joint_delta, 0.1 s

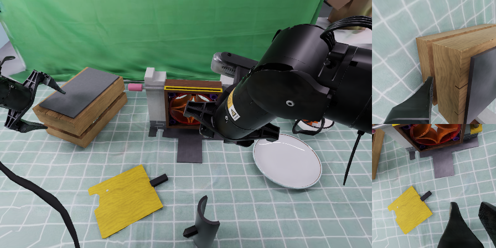R joints 51 91 -80 -23 58 71, 274 -35 217, 44 13 -89, -15 -96 -22, 31. L joints 22 107 -76 -36 47 -18, 438 376 112, 49 -28 -82, 73 -39 57, 94. Camera 12 29 517, 69 -2 -73, 1 -100 3

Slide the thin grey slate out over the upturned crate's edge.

R536420664326381476501 L501502502493489501501
